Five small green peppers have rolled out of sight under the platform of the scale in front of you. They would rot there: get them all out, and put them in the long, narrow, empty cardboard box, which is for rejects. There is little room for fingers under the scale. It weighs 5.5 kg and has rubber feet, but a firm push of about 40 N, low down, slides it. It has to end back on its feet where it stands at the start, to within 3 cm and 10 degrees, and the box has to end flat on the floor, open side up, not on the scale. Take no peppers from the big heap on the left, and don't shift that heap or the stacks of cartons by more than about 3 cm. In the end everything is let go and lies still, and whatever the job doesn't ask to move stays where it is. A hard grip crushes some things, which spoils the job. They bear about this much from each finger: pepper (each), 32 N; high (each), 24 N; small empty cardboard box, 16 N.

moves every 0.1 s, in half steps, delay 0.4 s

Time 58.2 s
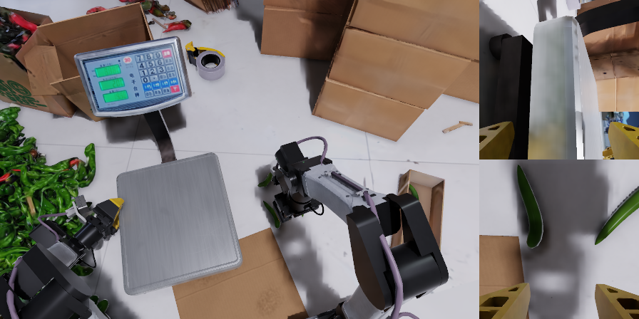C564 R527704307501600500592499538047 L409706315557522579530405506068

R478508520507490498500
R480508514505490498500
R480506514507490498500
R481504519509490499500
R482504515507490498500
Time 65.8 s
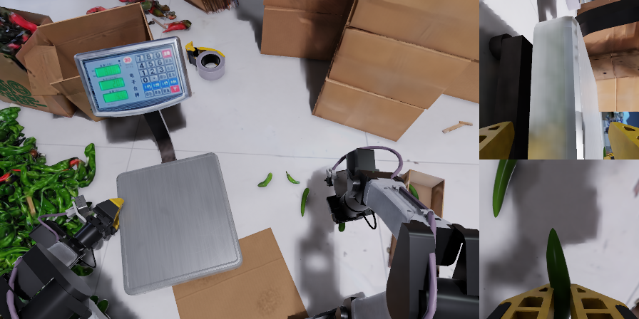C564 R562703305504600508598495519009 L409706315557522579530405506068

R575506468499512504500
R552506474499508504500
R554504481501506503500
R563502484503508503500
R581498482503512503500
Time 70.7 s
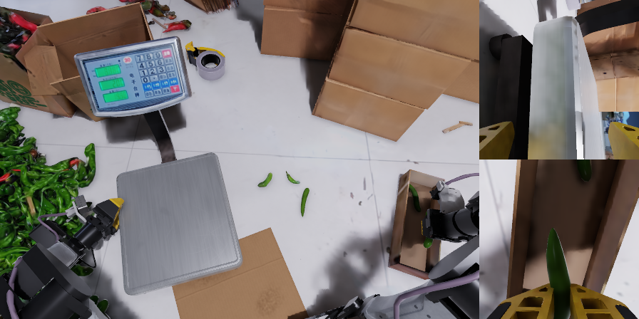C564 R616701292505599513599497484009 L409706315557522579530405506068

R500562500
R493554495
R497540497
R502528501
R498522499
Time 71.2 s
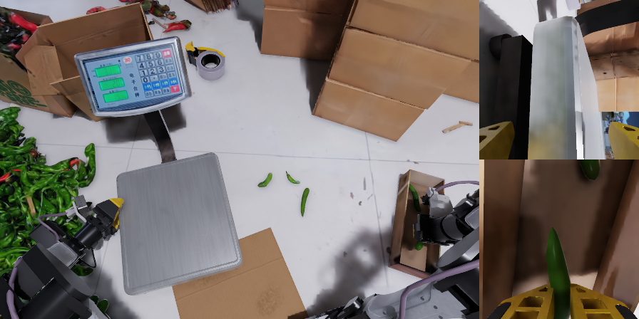C564 R616714293505599513599497484009 L409706315557522579530405506068

R500512500500500500514
R500506500500500500514
R500504500500500500508
hold
hold
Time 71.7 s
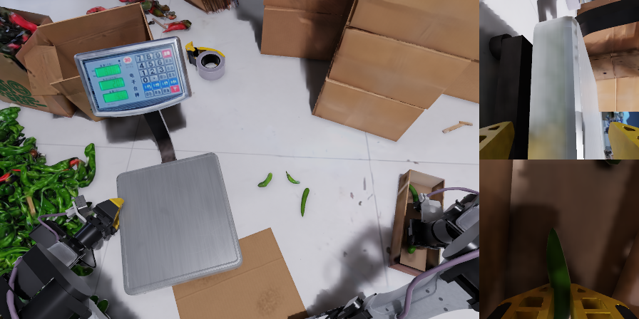C564 R615721292504599512599498484012 L409706315557522579530405506068

hold
R500478500
R500454500
R505420504
R519386513507500492500
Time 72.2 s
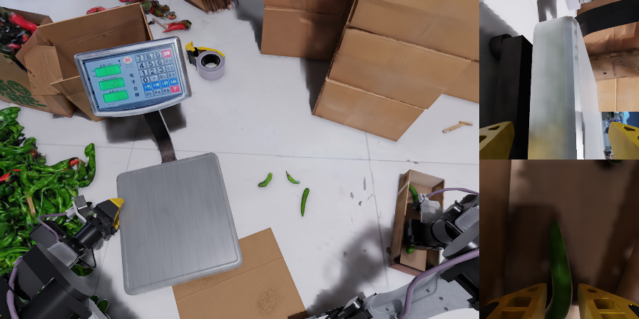C564 R615722292504599512599498484022 L409706315557522579530405506068

R504376537511500487508
R479382552510502484508
R449418554506504489500
R437448556503508491500
R433468544501512492500
R452480521498512495500
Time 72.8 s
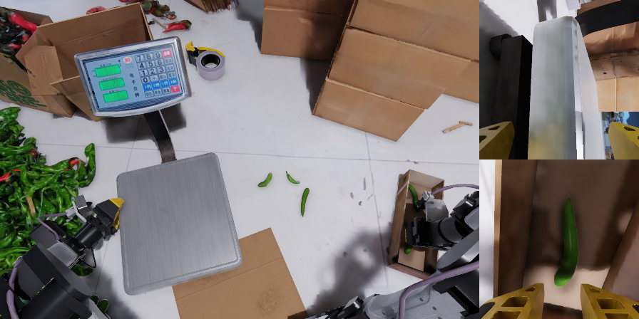C564 R611710290500600509599502484027 L409706315557522579530405506068

R449482518498514495507
R443480522498514493507
R425480531498512493500
R449478524500512494500
R451480523498514493507
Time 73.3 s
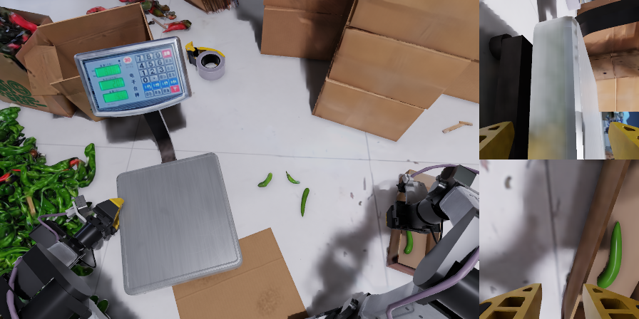C564 R597704298501600509599501484032 L409706315557522579530405506068

R443482522498514493507
R425482531498512493500
R448480520500512494500
R450480520500514494500
R444480525500514494500
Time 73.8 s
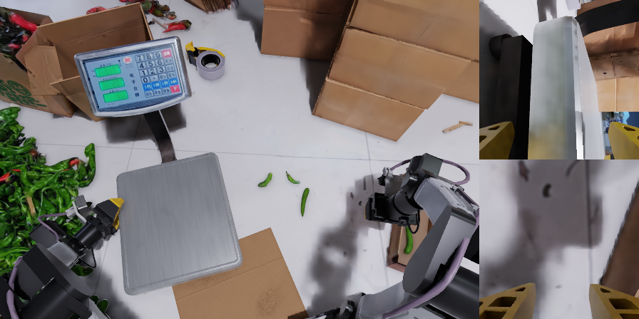C564 R585704304501600507598500482040 L409706315557522579530405506068

R428480534500512494500
R451480529502512494500
R455480537502514494507
R448480543502512494507
R429482551502510494500
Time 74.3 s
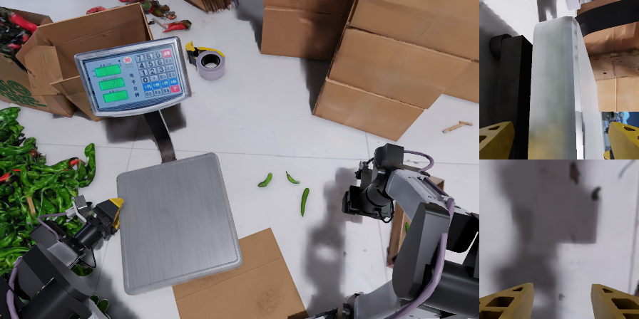C564 R571704307501600504598499480041 L409706315557522579530405506068

R450484539502510494500
R452486540502514494500
R445486540502514494500
R433488546502512494500
R448486539502510494500
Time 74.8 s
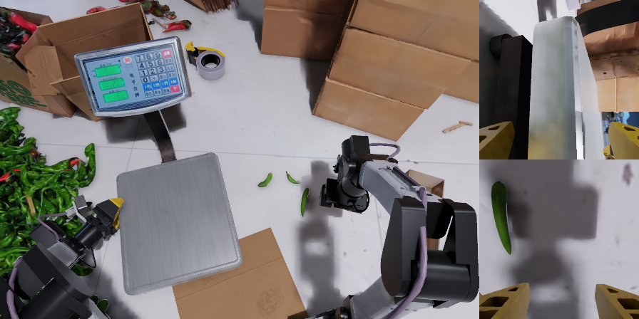C564 R557704312501600501598499479047 L409706315557522579530405506068

R467500533504512495500
R480510527504510495500
R482516521502508494500
R482514526504506495500
R486508527506506496500
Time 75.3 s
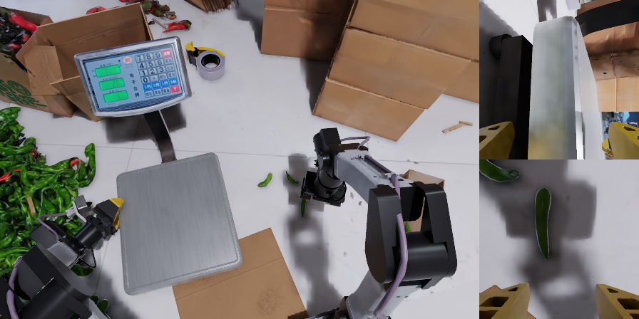C564 R546705317501600498597498474047 L409706315557522579530405506068

R488504528506504496500
R488502528506504496500
R486500527508502496500
R485500529508502496500
R487498525508502496500
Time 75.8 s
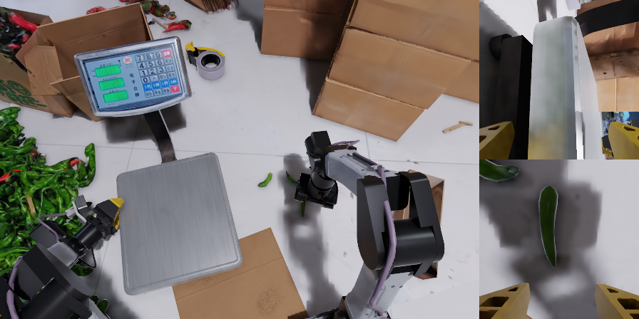C564 R544710317502600495596497472047 L409706315557522579530405506068

R489496524506502496500
R492490523508502496500
R494488523508502496500
R494486523508502496500
R494486523508500496500
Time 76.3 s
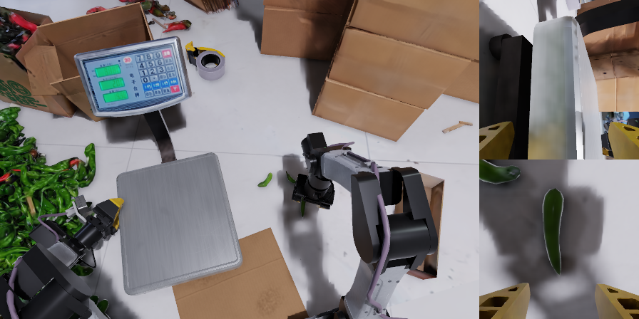C564 R542713317502600495596497471047 L409706315557522579530405506068

R497488520508500496500
R500492513504500495500
R502496507
R502496505
hold
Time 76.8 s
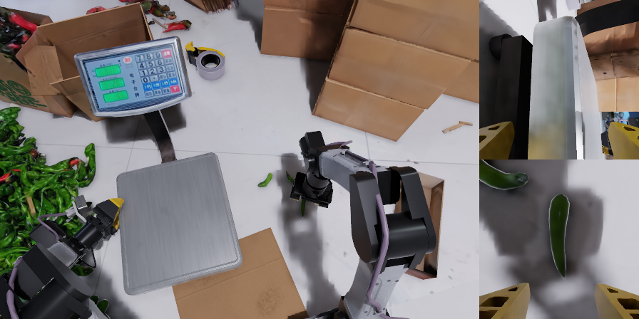C564 R541712319502600496595497470047 L409706315557522579530405506068

hold
hold
hold
R500526513499508502500
R501550526499514502500
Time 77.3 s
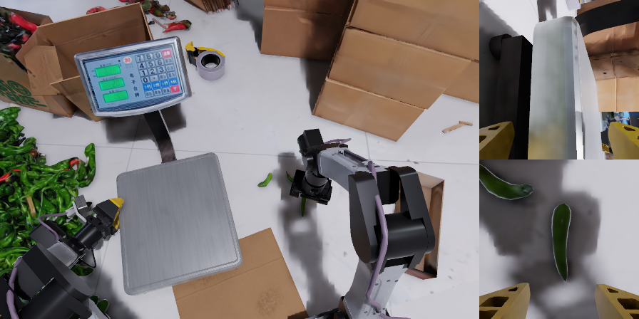C564 R541712321504600498595496470047 L409706315557522579530405506068

R503564522499516502500
R504560512497512501500
R504548506499508502500
R505544504
R504530499499504502493
R505518493497504501493
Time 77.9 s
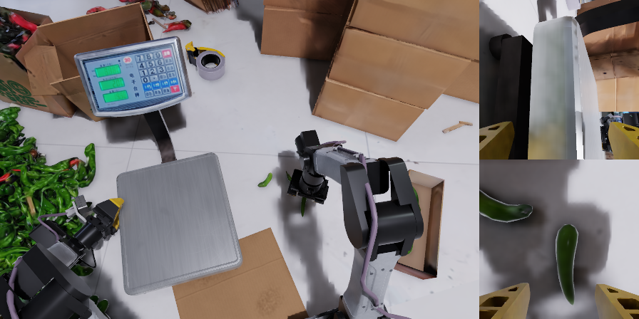C564 R541720324504600498594495466047 L409706315557522579530405506068

R505510493
R504508495
R504508495
R504508495
R505508493497502501467
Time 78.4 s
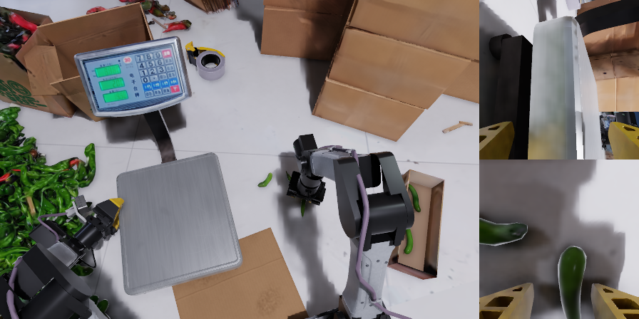C564 R541725325504600498593496465041 L409706315557522579530405506068

R503508492497502501467
R503506492497502501485
R503504492
R503504492
R503504492
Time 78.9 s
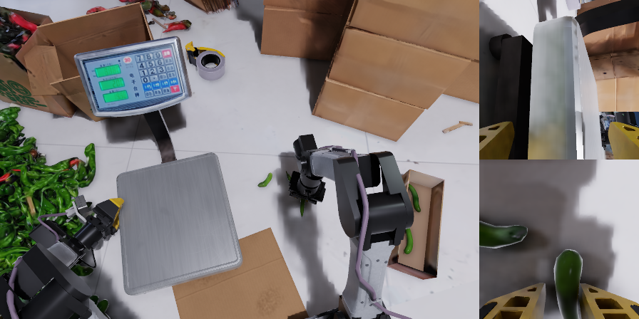C564 R541725325504600499593496464016 L409706315557522579530405506068

R500474494
R500444494
R499410497
R496380518508500501500
R494394540518500502500
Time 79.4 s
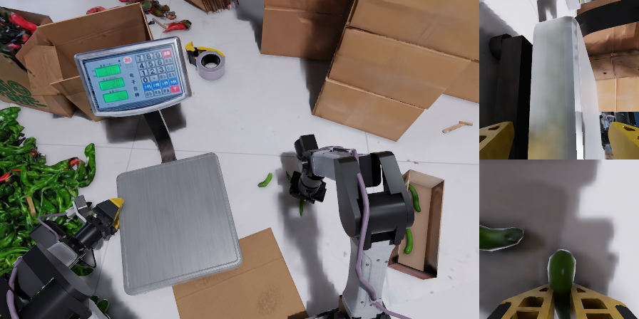C564 R541725325504600498593496463009 L409706315557522579530405506068

R493424550523498502500
R494454534516498502500
R496466522510498501500
R496466524510498501500
R496466524510498501500
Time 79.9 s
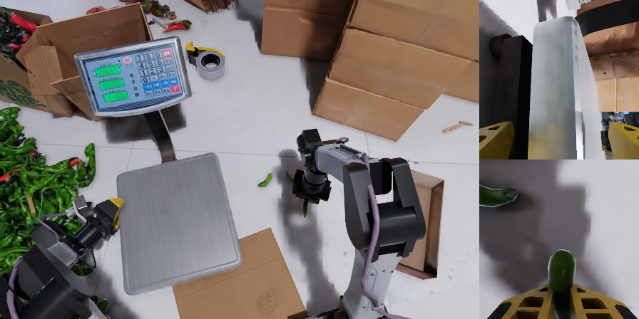C564 R542715321504600493593493463008 L409706315557522579530405506068

R496468524513498500500
R497474520510498501500
R497486509
R497496503
hold
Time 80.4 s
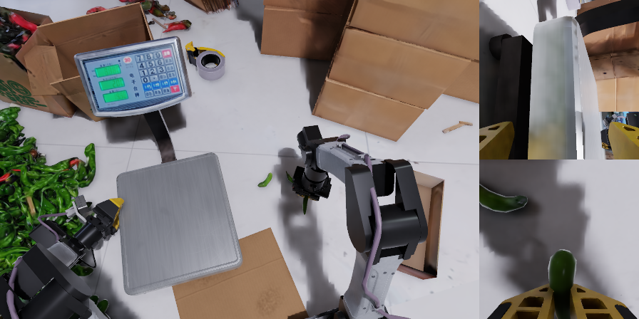C564 R541711323504600496593495463008 L409706315557522579530405506068

hold
R520472492501500498500
R540442489503500497500
R565446489507500498500
R582468491510498497500
R589496477503496497500
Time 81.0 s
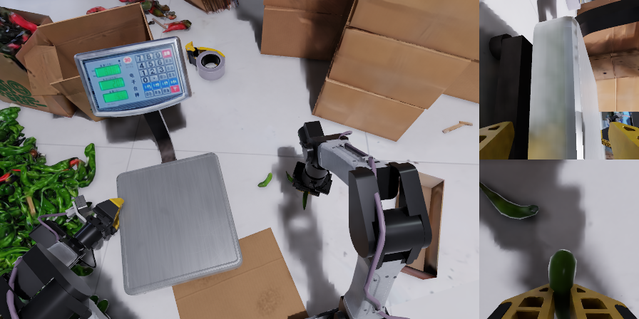C564 R541709325504600498593496463008 L409706315557522579530405506068

R568516465497494497500
R566518464497492497500
R569516467499492497500
R583514464499494496500
R564514470497494497500
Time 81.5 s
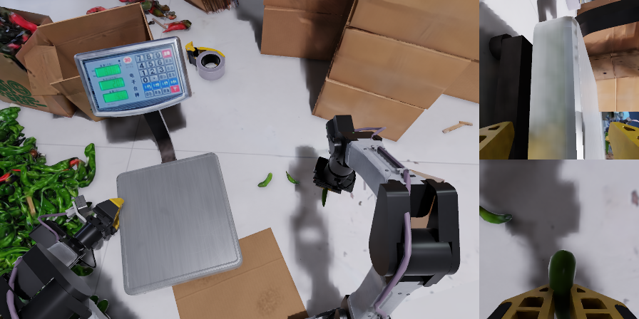C564 R555700323504600503592498461008 L409706315557522579530405506068

R561514467497492497500
R567514467499492497500
R581514463499494497500
R560514468499494497500
R556514469498492499500
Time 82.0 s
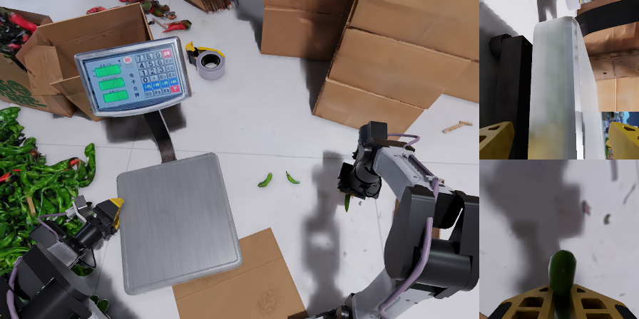C564 R569700320504600505592498461008 L409706315557522579530405506068

R563514467498492499500
R577514464498494499500
R557514472
R555514477500492500500
R564514482502492501500
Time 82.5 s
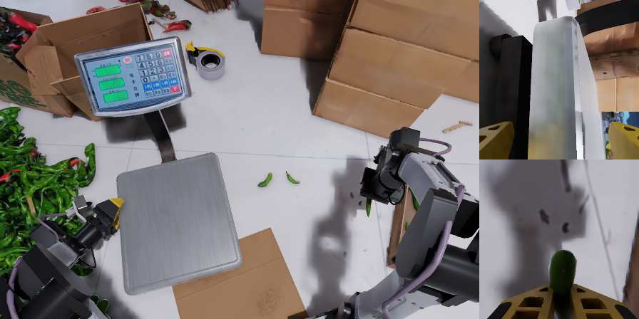C564 R584700316506600506592497461008 L409706315557522579530405506068

R577514481504494501500
R562514488502494501500
R557522489501492503500
R562526486501492504500
R576526483501494504500
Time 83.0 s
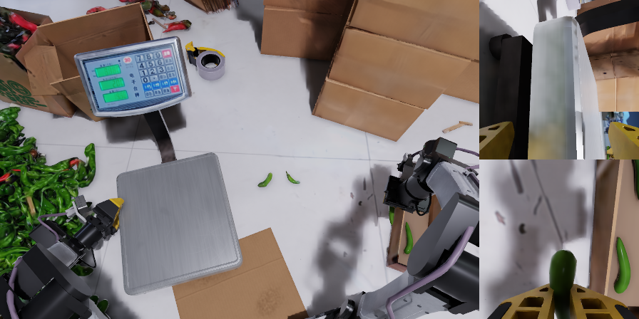C564 R598699310508599508592496461008 L409706315557522579530405506068

R560524486501494504500
R544548490501492504500
R534574493501492504500
R533592491498494506500
R515606486495496509500
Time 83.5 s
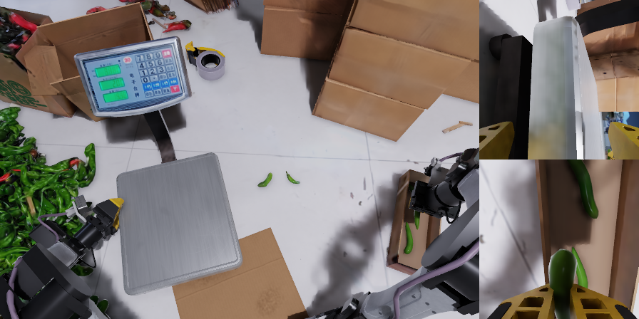C564 R615699306510599511592495461008 L409706315557522579530405506068

R500612487495496509500
R485590488494498511500
R474574478493498514500
R474562478493500513500
R477554481494500511514
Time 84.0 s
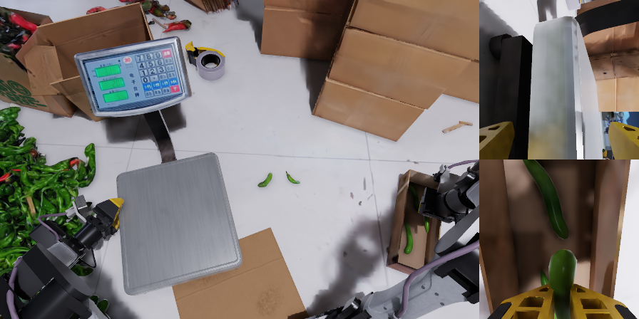C564 R623709307512598514593494463008 L409706315557522579530405506068

R474550478493500513514
R474546478493500513508
R476544479493500513500
R476546479493500513500
R476544479494500511500
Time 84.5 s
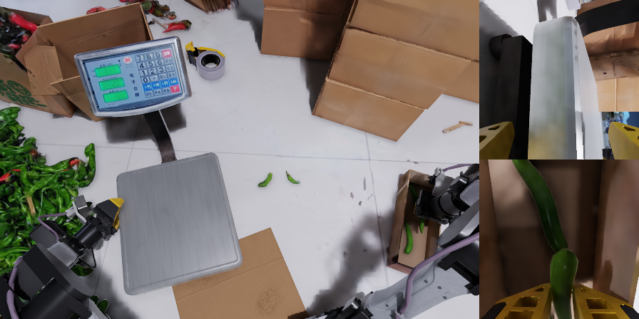C564 R624715308512598514593494464017 L409706315557522579530405506068

R478512479494500511500
R487470489496500505500
R498424499
R509384512506500496500
R498380535511490487508
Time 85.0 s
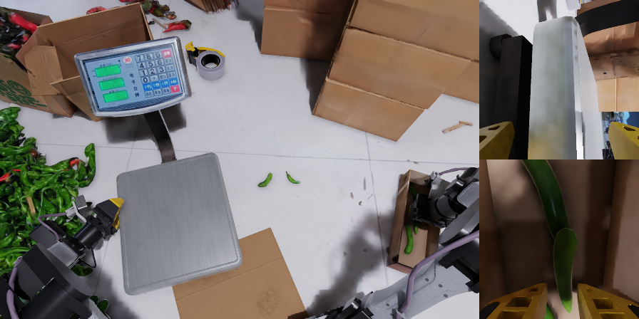C564 R622719306508599512593496464021 L409706315557522579530405506068

R480398555514478484508
R461428550508474488504
R438454548503468491500
R431466545503468492500
R421472537501466492500
